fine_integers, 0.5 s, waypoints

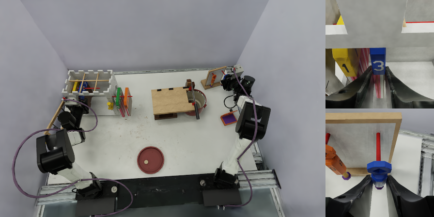R 567 -443 114, 93 23 -29, 24 -97 0, 19. L 458 388 157, 100 -6 0, -6 -100 0, 14. Camera -99 -21 995, 49 -3 -87, -7 -100 -1
56688,-44307,11380,-23960,-2978,-17768,1866,45839,38789,15675,21930,-731,21885,1393

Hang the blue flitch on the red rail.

57295,-44227,11451,-23936,-2943,-17798,0,45838,38730,15608,21934,-758,21830,0
